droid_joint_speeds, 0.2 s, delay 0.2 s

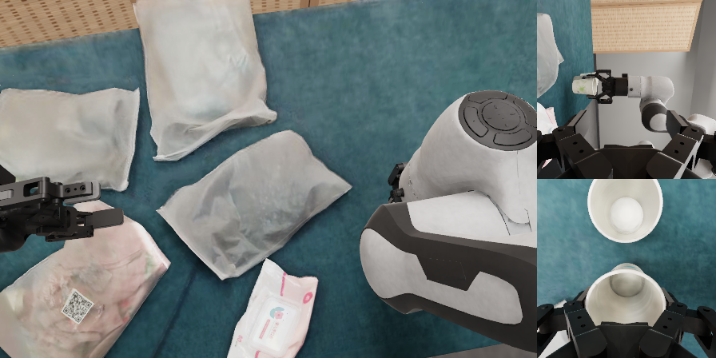R joints 0 -4 3 -162 1 157 46, 370 -230 91, 0 0 -100, -100 -2 0, 69. L joints 21 15 2 -139 -70 80 20, 412 159 241, 2 -100 0, 0 0 100, 85. Camera 194 -3 783, 38 -6 -92, -15 -99 0

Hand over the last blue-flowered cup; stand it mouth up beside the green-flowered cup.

[0.00, -0.02, 0.00, -0.01, 0.02, 0.00, 0.00, 0.19, 0.00, 0.00, 0.00, 0.00, 0.00, 0.00, 0.00, 0.00]
